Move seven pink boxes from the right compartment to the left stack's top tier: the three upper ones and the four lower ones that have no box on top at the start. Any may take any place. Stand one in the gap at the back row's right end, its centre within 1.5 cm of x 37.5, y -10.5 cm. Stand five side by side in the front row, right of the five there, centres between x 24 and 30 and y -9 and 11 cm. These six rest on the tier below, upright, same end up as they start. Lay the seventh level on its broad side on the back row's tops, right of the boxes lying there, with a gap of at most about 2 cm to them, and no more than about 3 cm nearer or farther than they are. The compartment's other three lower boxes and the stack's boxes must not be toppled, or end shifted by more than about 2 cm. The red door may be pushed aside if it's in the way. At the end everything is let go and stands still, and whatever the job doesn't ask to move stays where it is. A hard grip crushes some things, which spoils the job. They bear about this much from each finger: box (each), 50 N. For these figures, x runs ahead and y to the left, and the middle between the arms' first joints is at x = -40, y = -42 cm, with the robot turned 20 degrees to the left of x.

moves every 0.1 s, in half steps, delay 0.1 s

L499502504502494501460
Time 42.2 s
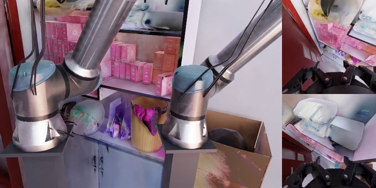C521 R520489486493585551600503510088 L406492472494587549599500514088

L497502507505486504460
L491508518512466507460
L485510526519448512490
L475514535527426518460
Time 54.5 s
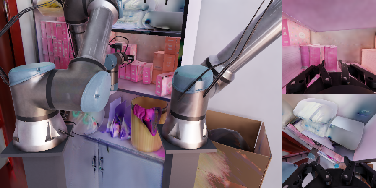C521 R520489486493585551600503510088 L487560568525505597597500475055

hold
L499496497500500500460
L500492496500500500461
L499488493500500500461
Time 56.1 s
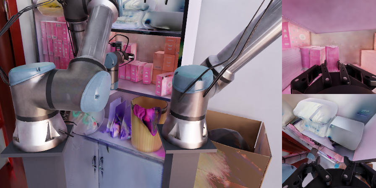C521 R520489486493585551600503510088 L487558567525505597597500475039

hold
L499498491499502497490
L496496483500504494490
L487488456499510487490
L479482433500516478490
L464472402500522468490
L451464375498528456490
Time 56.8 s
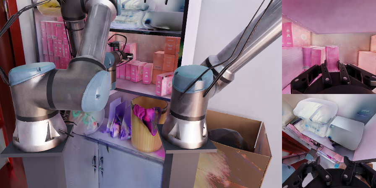C521 R520489486493585551600503510088 L485557562529504595595494471039

L425460349495530444490
L405458330489530435490
L381460325482526426490
L362462324478520420490
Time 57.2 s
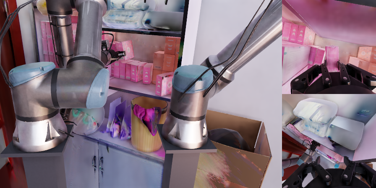C521 R520489486493585551600503510088 L477553547540498592589475461039

L345466332473516416490
L335468341470512413490
L334470366469508416490
L336470389470504419490
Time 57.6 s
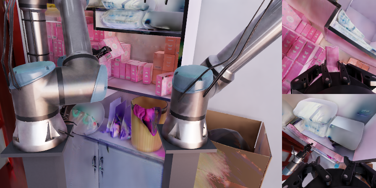C521 R520489486493585551600503510088 L459548527545493589571442459039

L336464430473500422490
L338458463476496426490
L340446507477496428490
L341438542479496429490
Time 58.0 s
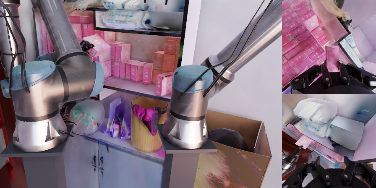C521 R520489486493585551600503510088 L439544517542488590547418467039

L364430570482502432490
L384426589484506438490
L423416605489516442490
L454408615493524443490
